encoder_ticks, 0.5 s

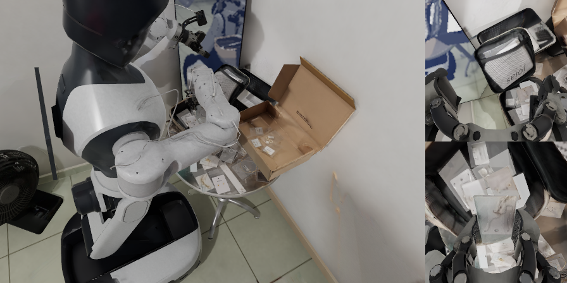R joints -3 -103 -12 -67 -5 14 63, 354 203 111, 10 26 -96, 93 -37 0, 52. L joints 81 -51 -111 -125 36 -3 -75, 456 348 320, 79 -21 -58, -26 -97 1, 120. Camera 13 -621 1032, 26 54 -80, 90 -44 0
2012,875,1910,1290,1994,2209,2768,52,2971,1468,780,622,2454,2011,1198,120

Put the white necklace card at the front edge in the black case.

1910,766,1896,1527,1933,2121,2708,40,2971,1468,780,622,2454,2011,1198,120
